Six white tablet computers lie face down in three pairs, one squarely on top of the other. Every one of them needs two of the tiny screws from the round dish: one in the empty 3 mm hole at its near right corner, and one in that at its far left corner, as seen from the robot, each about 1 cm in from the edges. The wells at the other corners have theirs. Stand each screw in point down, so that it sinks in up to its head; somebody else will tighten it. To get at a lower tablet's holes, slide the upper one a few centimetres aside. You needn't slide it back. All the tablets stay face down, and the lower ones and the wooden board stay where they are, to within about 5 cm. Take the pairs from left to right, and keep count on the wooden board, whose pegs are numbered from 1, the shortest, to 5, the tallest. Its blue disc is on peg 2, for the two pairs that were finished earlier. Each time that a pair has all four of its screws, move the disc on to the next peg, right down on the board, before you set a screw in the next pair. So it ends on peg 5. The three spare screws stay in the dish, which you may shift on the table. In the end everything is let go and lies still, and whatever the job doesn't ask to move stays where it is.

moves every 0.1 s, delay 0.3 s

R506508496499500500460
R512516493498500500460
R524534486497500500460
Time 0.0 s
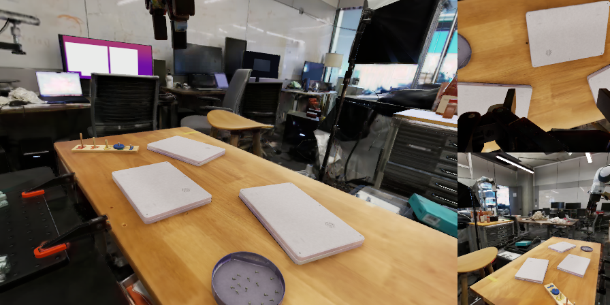C520 R477494354503598521448483584083e363412300

R535549479495500500460
R543563474494499501460
R547571471493499501460
R550575470492498501465
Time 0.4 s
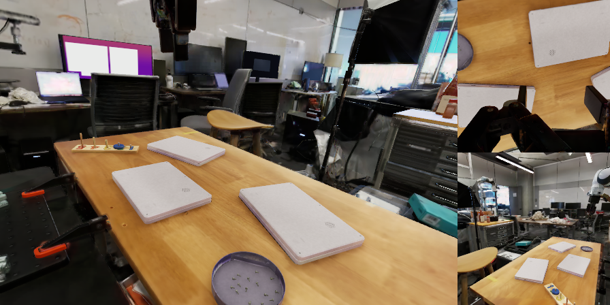C520 R481501352503598520449484584052e369409302

R551576472492498501474
R553574474492498502484
R555573475492499502493
R558573474492499502500
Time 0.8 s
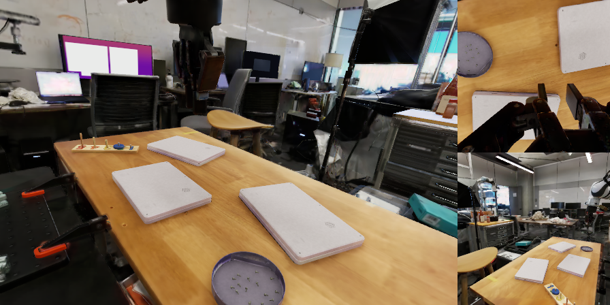C520 R492522343503599514449489586015e386405312

R559574473491498501500
R558573473491498501500
R556571473491498501500
R551563476492498500500
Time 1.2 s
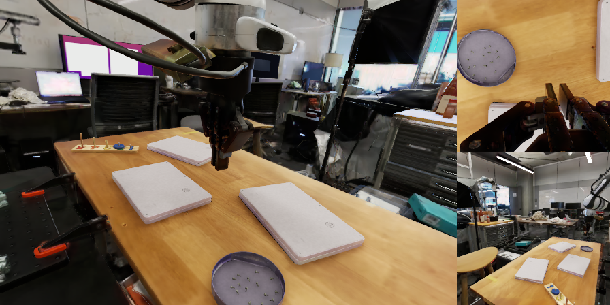C520 R504542336501600509450492586008e409407327

R545555479494498500500
R533536486497499500500
R524519493
R517506497
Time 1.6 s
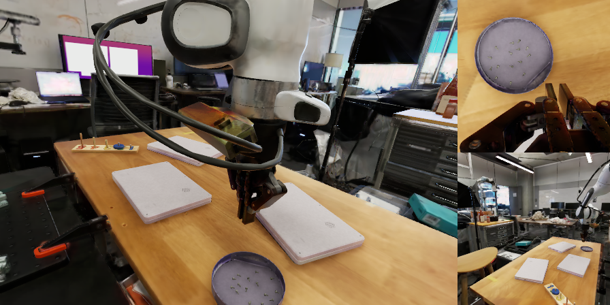C520 R516562329499600501450499586008e430417340

R512499501
R509497502
R507497502
R505498501
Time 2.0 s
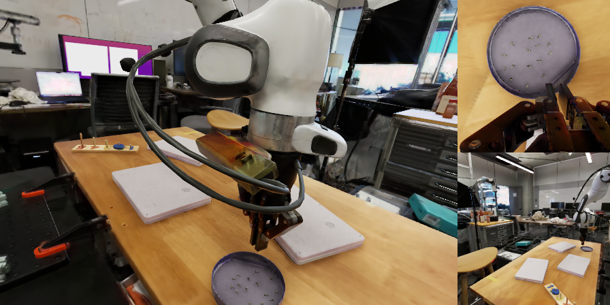C520 R520567327498600498450501587008e437423344

R502499500
hold
hold
hold
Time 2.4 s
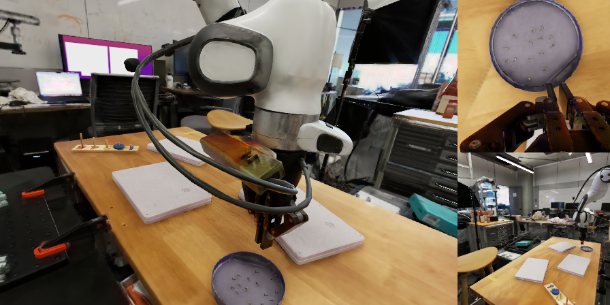C520 R522566327500600500449500586008e437423343

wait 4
R496500498500505500500
R493500496500511500500
R488505491500520500500
R482510487499528500500
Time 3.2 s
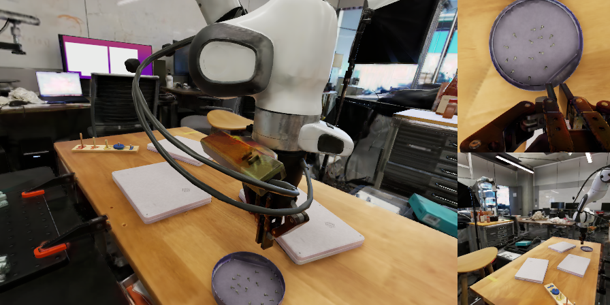C520 R522567327500600500449500586008e438423343

R478514485499533500500
R478517483498535500500
R481517485497532499500
R484515486496528499500
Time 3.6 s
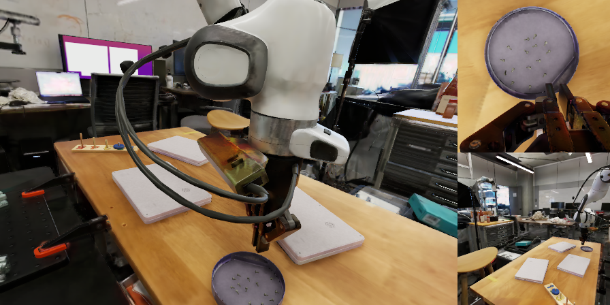C520 R520568326499600502465498594008e438423343

R489510490496519499500
R493505494496511499500
R497502496497507499500
R498500497497504498500
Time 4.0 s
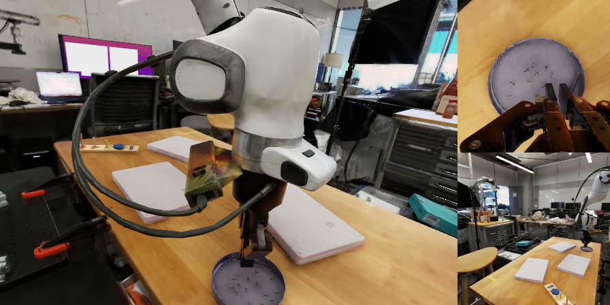C520 R514573322498600503496497600008e439424343

R498500497497504498500
R498500496497503498500
R498500498497502499500
R498500499
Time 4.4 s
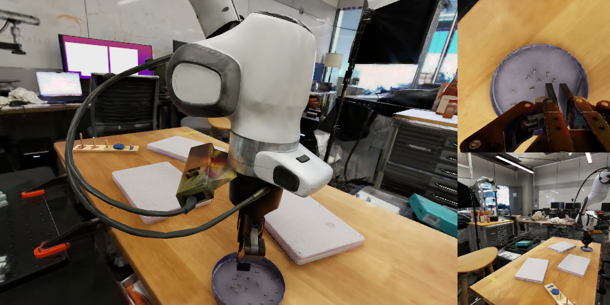C520 R514573321499600502500498600008e439424344

hold
hold
R500500498
R500500498
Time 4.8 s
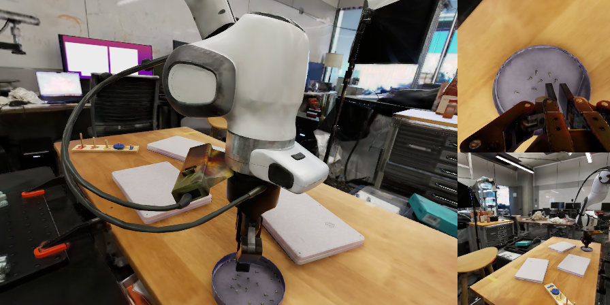C520 R513573321500600500502500600008e438424345

hold
hold
hold
R494500499
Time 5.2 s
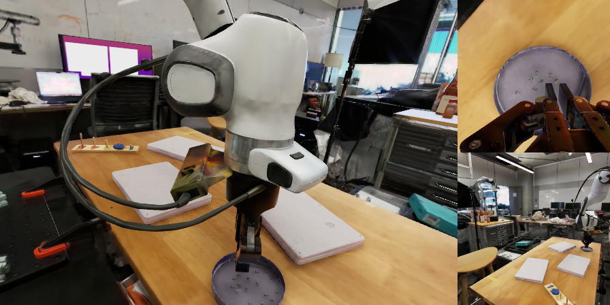C520 R513573321500600500502500600008e438424345

R489500498
R485501498
R482501499
R487500501
R491499503
R496499505
R498499506502498499500
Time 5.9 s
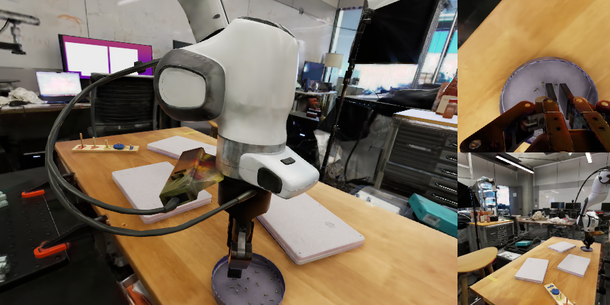C520 R509575319499600498503502600008e438424345

R499500506503498499500
R499502505503499499500
R500502504502499499500
R500503503
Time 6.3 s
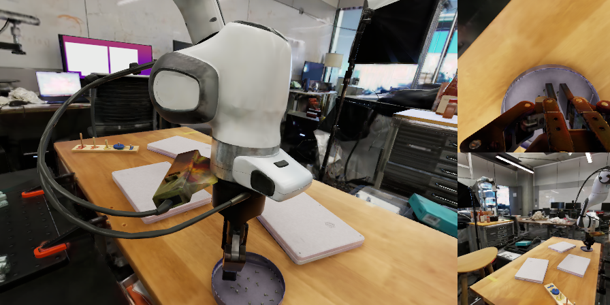C520 R508576319499600498502502600008e438424345

R501503502
R501504502
R501504502
R501505502
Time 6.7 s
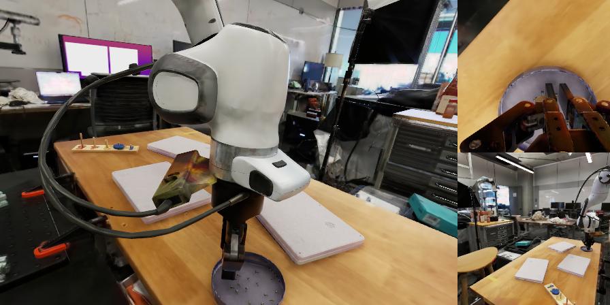C520 R508576320499600498502502600008e438424345

R501504502
R501504501503499499500
R502504501503499499500
R502504501503499499500
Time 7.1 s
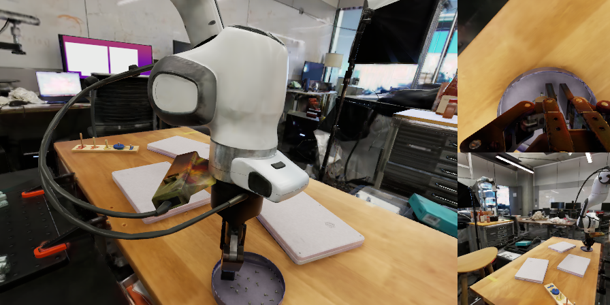C520 R508577320499600498502502600008e438424345

R502504501
R503504502
R503503502
R503503502
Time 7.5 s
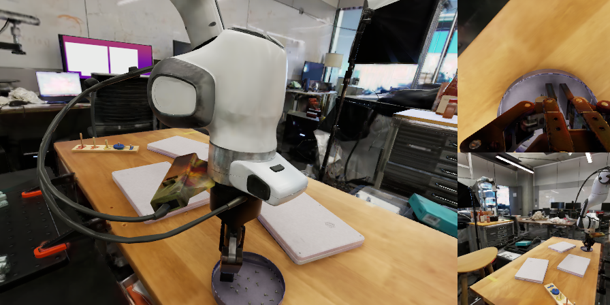C520 R507578320499600498502502600008e439424345

R503504502
R503504502
R503505501
R503505500
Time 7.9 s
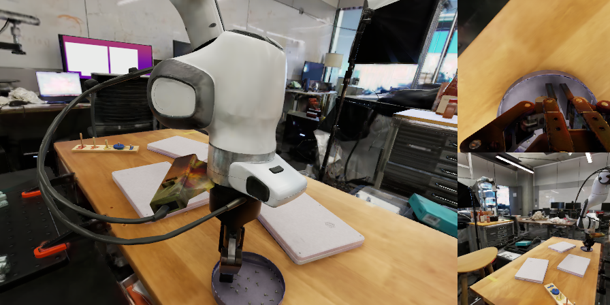C520 R507578320499600499502501600008e439425345

R504504501
R504503501
R504502501
R505502501
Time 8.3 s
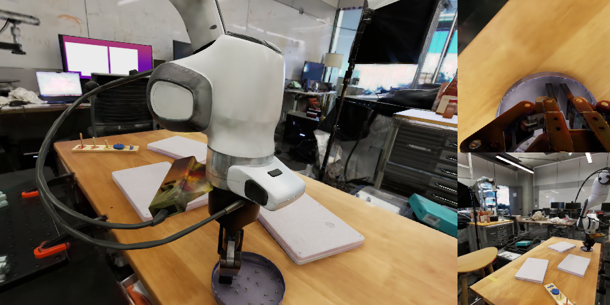C520 R507579320499600499502501600008e440425345

R505502501
R505501501
R504501500
R502501501
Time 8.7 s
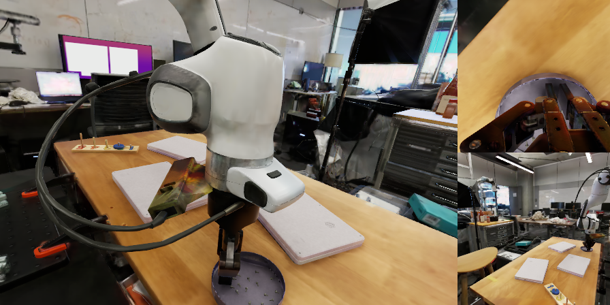C520 R507580320499600500502500600008e440425345

hold
hold
hold
hold
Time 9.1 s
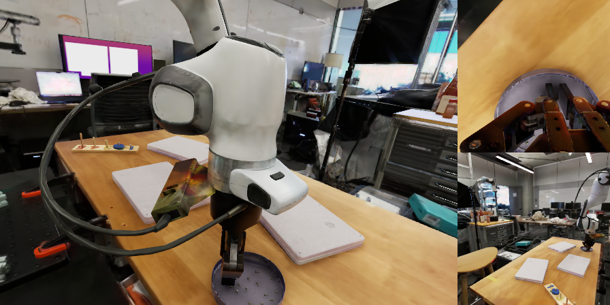C520 R508580320500600500501500600008e441426344

R499502501
R499502501
R499503501
R499503501
R499503501
R499503501
R499503501
R499503501
R499503501
R499503501
R499503501
R499503501
R499503501
R499503501499500500492
R499503501499500500492
R499504501500500500494
R499503501
R499503501
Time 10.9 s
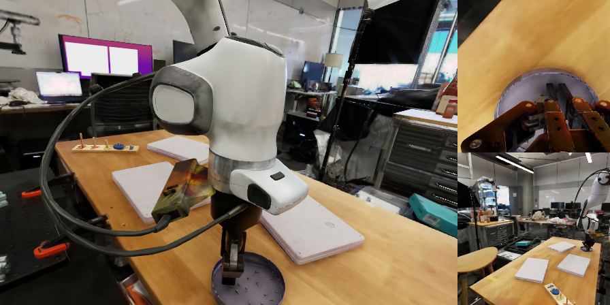C520 R508580320500600500502500600002e441426344

R499503501
R499503501
R499503501
R499503501
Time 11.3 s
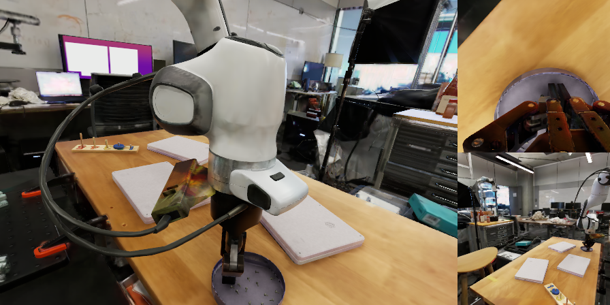C520 R509580320500600500502500600002e439425345

R499503501
R499501501
R499499501
R499497501
R499494501
R499494501
R499494501
R499489501
R499485501
R497467509499501501498
R495450517499503502498
R490443541500508504498
R484443563502512506498
R477455578503515508498
R473467583502516508498
R473478581501517509498
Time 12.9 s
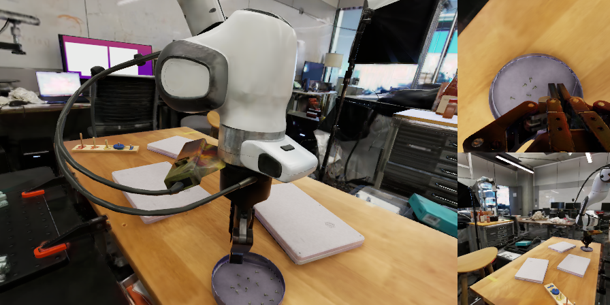C520 R511568328498600499505501600002e433421347

R475485578500518509498
R479489576500518510498
R482492577500518509498
R485496579501519509498
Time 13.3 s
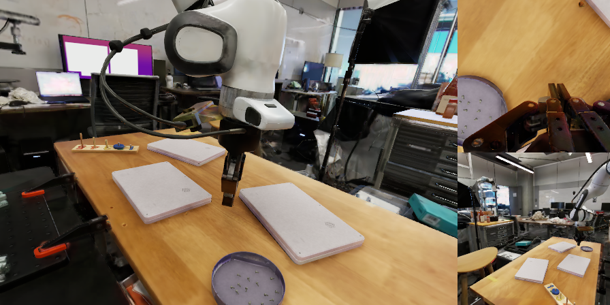C520 R505562356491600504520498598002e425417351

R487501579501519509498
R487505580501519509498
R488507580501519509498
R489509580501519509498
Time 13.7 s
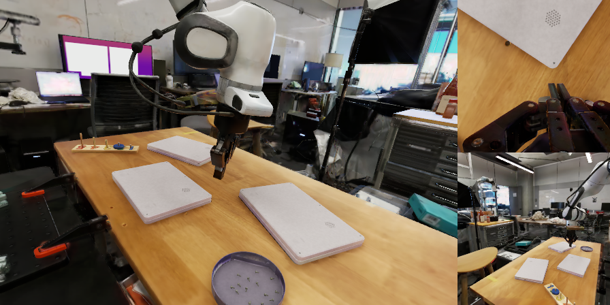C520 R499560382484598509535497594002e423418356

R490509580501518509498
R492510577501517509498
R493510574501517508498
R494509563500515507498
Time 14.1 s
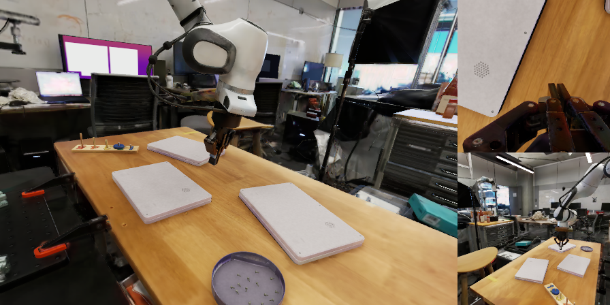C520 R495563404479597515548497587002e424423364

R495508553500513506498
R498504532499510505498
R500500516498507503498
R502496504498505503498
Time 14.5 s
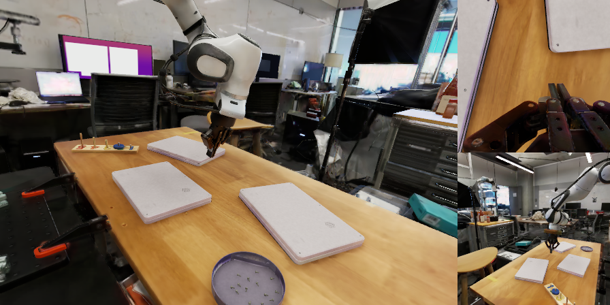C520 R492567429476594522561497579002e426430372

R501494499498504502498
R500493498498503502498
R500493497498503502498
R500494497498502502498
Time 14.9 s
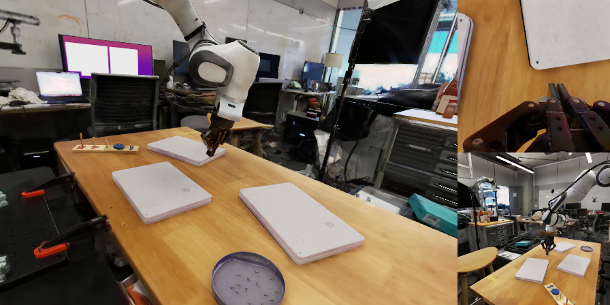C520 R492569434475594524564498577002e426433374

R500495497
R499497497
R498498498
R497499498
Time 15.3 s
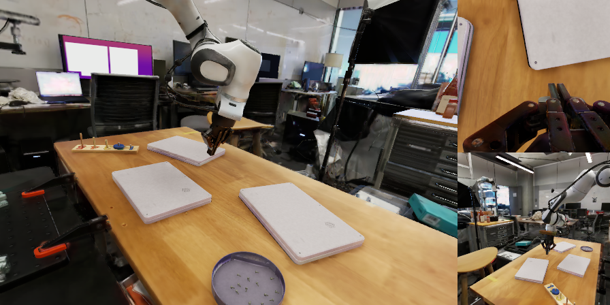C520 R493567433474594524566500575002e426433374

R498500498
R499500498
R499499497
R500499498
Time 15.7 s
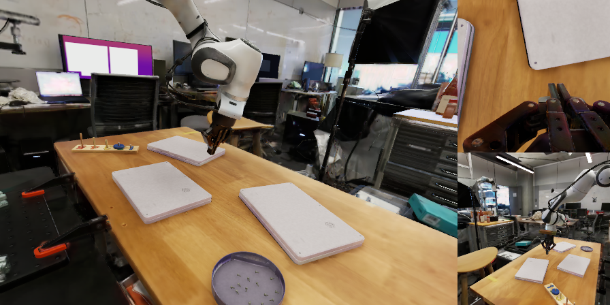C520 R492567434474594523566500575002e426433375

hold
hold
hold
hold
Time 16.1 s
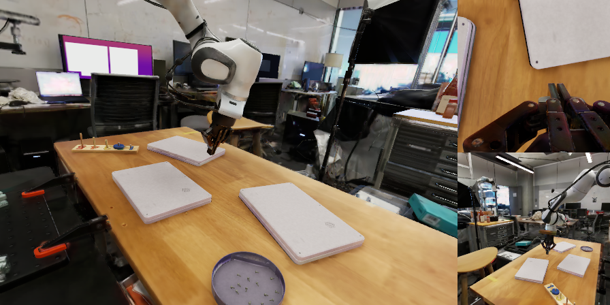C520 R492567433474594522566501575002e426433375

hold
hold
hold
hold
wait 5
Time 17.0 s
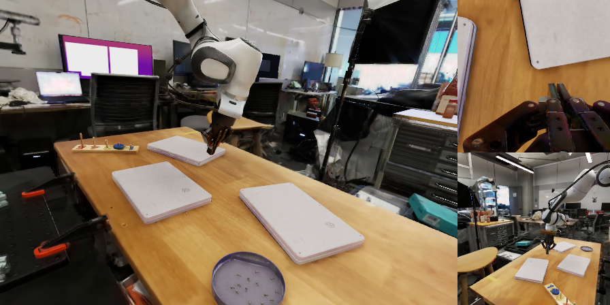C520 R492567433474594522566501575002e426432374

R499501501504500504498
R498502502508500508498
R498503504515500516498
R500503507522500521498
R505505509526500524498
R509508511527500525498
R510512513524500522498
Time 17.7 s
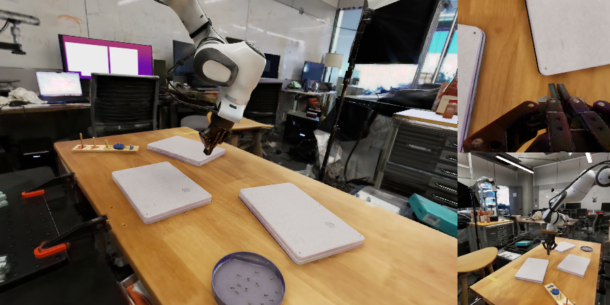C520 R488566432462588530566503575002e431434371

R510514516521500518498
R509514518515500511498
R508511518510499505498
R508508517507499501498
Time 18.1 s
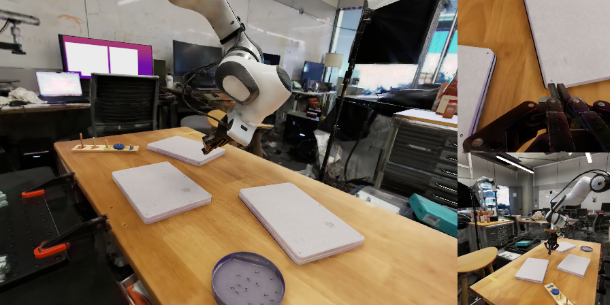C520 R488566430443567547566504575002e442440366

R507505515505500500498
R508505513505500500498
R508506510504501500498
R507507507504500500498
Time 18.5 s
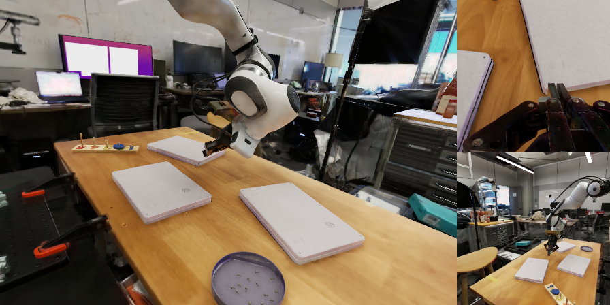C520 R488567432439562550566503575002e447445366

R505507504
R503504501
R502501500
hold
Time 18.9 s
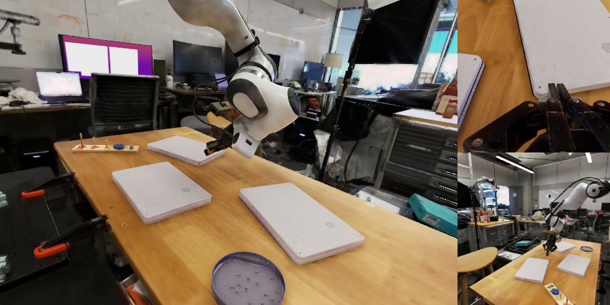C520 R489568435440560552566501575002e447447366

R500497500
R499498500
R498498499
R498499499
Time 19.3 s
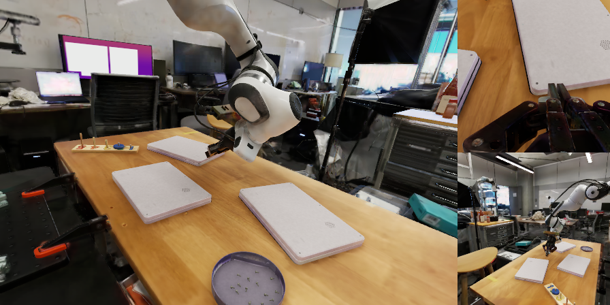C520 R490569435439559553566500575002e448449366

R498499499
R498499499
R498499499
R498499499
R498499499
R498499499
R498499499
R498499499
R498499499
R498499499
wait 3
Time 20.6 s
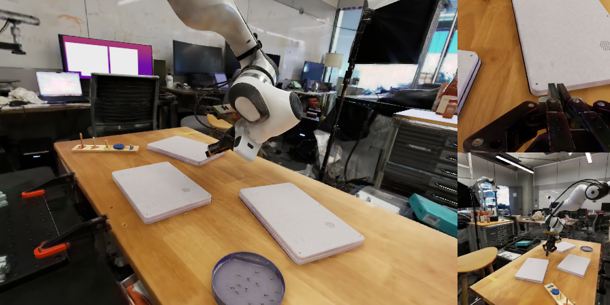C520 R490569435439559553566500575002e448448366

hold
hold
hold
R491502503
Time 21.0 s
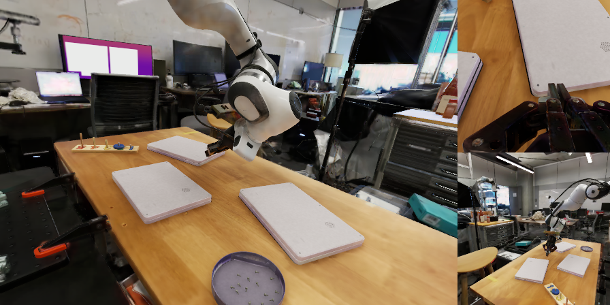C520 R490568435439559553566500575002e448448366

R481503505
R477505506500500500498
R477505506501501500498
R484504505
R490504503503502500498
R497503501503501500498
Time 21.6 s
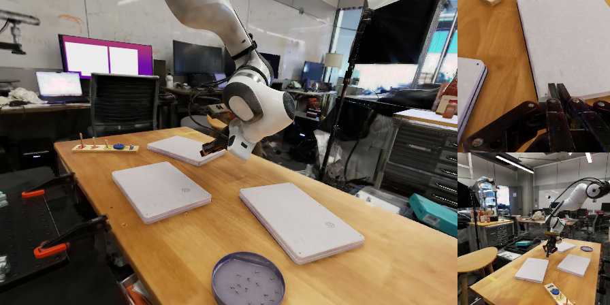C520 R484570436438559552565502576002e447447367

R501503500503501500498
R504502501503501500498
R504502501503501500498
R505502501504501501498
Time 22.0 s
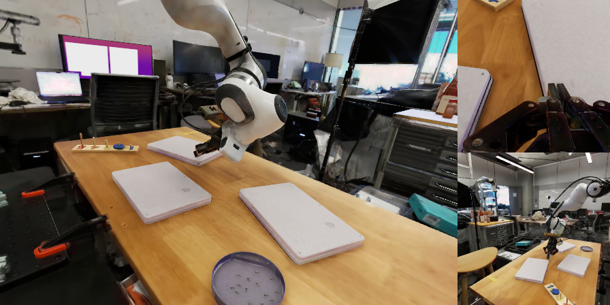C520 R480570436437558552565502576002e446446367

R505502501504501501498
R505503501504501501498
R504503502504501502498
R503503501504501502498
R503504501503500502498
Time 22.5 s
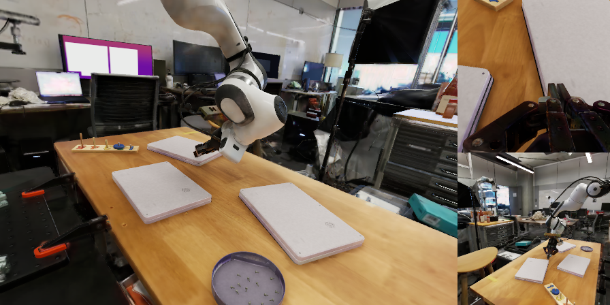C520 R480570436437557553565501576002e446446367

R503503502503500502498
R503502503
R503501503501500502498
R502501502
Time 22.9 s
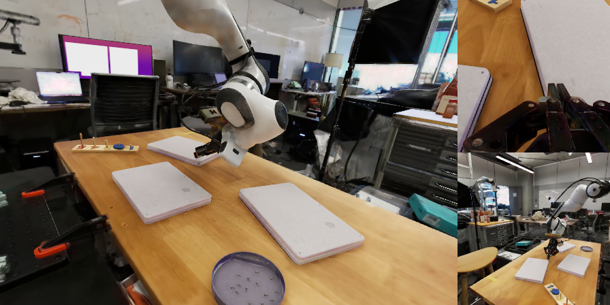C520 R481571436437554556566500575002e447447366

R502501501501500502498
hold
hold
R500501499501500502498
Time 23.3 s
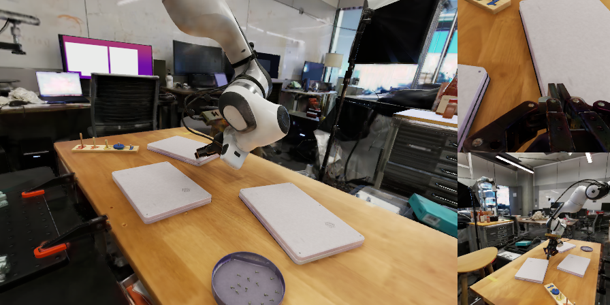C520 R481572437436552556566500575002e448449366

hold
R500501500501500502498
hold
R500501500501500502498
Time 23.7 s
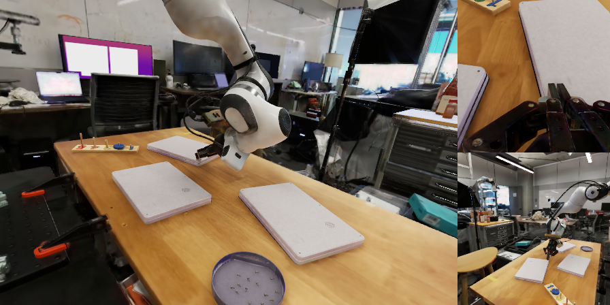C520 R481572437435551557566500575002e449450366

hold
R500501500501500502498
R500501500502500502498
R500501500
